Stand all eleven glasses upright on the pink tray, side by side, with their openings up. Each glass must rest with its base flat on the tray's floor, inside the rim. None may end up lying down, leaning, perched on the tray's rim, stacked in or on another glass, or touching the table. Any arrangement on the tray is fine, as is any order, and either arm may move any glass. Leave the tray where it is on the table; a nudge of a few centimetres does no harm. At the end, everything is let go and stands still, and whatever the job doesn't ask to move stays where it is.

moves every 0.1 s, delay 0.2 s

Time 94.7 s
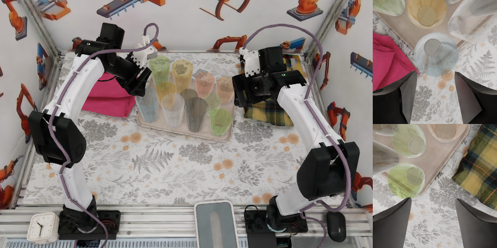C560 R554693390473580554591503541071 L463690394549581531559495419060

R525489501506514497512 L470484507509493500510
R517493500504510497500 L474486507509496500516
R509496501504507498500 L476488507508498500516
R507496501503506498500 L475488506508498500510
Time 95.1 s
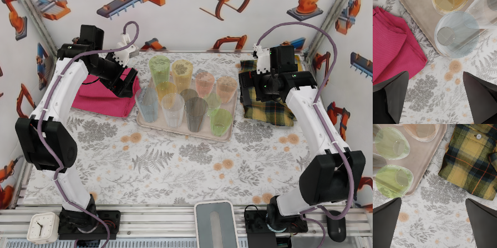C560 R562690390482578559596500529095 L451689395546580538567496426083

R507496501503506498500 L482487505508499500500
R507496501504505498500 L487489503507501499500
R505496501504504498500 L490490502507502499500
R503495502504503499500 L489491502507501499500
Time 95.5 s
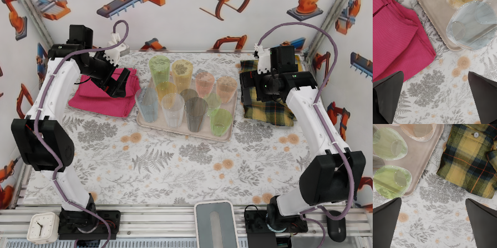C560 R562690390483578560596500528095 L444689396543581540570498429095

R501495504503502500500 L489492502507501499500
R499497504 L491491503507501499500
R499499502 L492488504508501499500
L492488505508501499500
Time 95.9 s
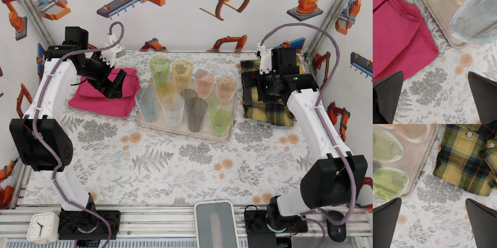C560 R564689390487577562597497523095 L441691396544581540570497429095

L493489505508501499500
L495489504507501499500
L497488504507502499500
L499488504507502499500
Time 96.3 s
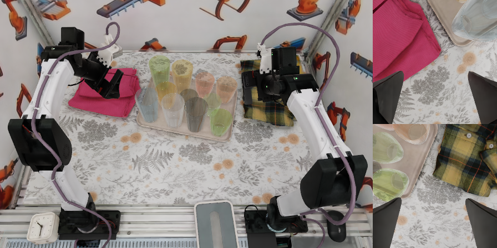C560 R564689390487577563597497523095 L438691396544580541570498429095

L499488504507501499500
L499488503507501499500
L499488503507501500500
L499489503506501500500
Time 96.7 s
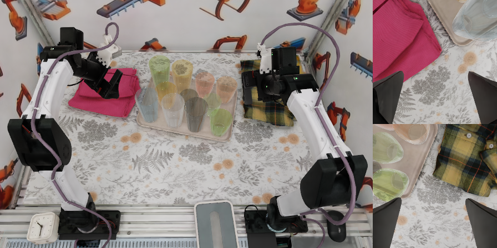C560 R564689390487577563597497523095 L438691396544580541570498428095

L500490503505500500500
L500495502
hold
hold
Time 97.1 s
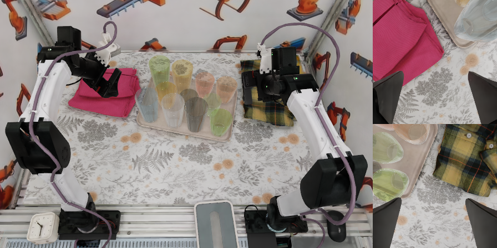C560 R564689390487577563597497523095 L438689397545578544569501428095

hold
hold
hold
hold
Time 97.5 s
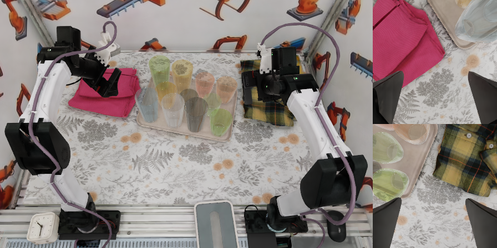C560 R564689390487577563597497523095 L438688397545577545569502428095

hold
hold
hold
hold
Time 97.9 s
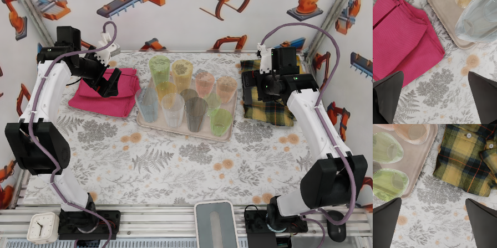C560 R564689390487577563597497523095 L438688397545577545569502428095

hold
hold
hold
hold
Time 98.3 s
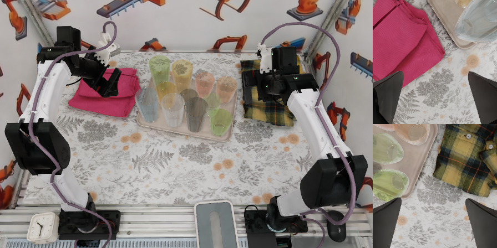C560 R564688390487576563597497523095 L438688397545577545569502428095

hold
hold
hold
hold
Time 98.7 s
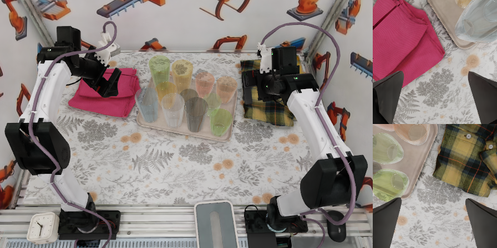C560 R564688390487576563597497523095 L438688397545577545569502428095

done
